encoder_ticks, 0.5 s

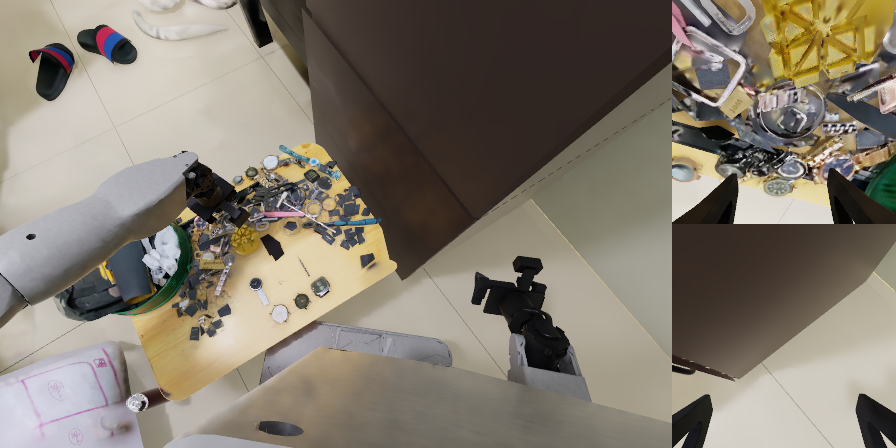R joints 40 -5 -6 119 -5 -37 3, 325 -279 127, 68 -1 -73, 0 -100 1, 89. L joints 9 60 -44 -93 -39 1 63, 421 407 77, 2 5 -100, -89 45 0, 55. Torso joints -555. Base. Head 9 72. Camera 153 68 878, 32 4 -95, 14 -99 0
2506,1988,1985,3404,1994,1633,2082,89,2150,2730,1552,989,1601,2059,2768,55,-555,0,0,2048,2146,2866

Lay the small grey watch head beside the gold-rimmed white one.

2506,1988,1985,3404,1994,1633,2082,89,2193,2713,1567,1133,1608,2002,2737,55,-555,0,0,2048,2146,2866
